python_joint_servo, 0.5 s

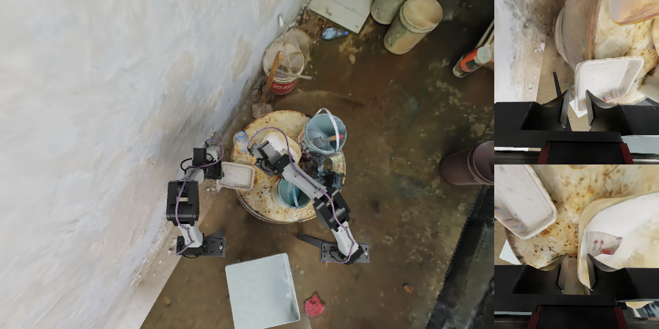R joints 42 135 102 -39 -1 -13, 366 13 88, 22 22 -95, 82 -57 5, 39. L joints 2 118 52 -7 22 2, 334 259 30, 28 -37 -89, -10 -93 36, 35. Camera 137 113 1317, 19 1 -98, 4 -100 0
right.servo_j([0.729, 2.361, 1.785, -0.677, -0.021, -0.230])
right.gripper.move(0.039)
left.servo_j([0.037, 2.065, 0.913, -0.128, 0.391, 0.027])
left.gripper.move(0.035)

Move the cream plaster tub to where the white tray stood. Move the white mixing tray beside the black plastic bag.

right.servo_j([0.728, 2.356, 1.784, -0.670, -0.028, -0.228])
right.gripper.move(0.035)
left.servo_j([0.037, 2.065, 0.913, -0.127, 0.382, 0.027])
left.gripper.move(0.029)
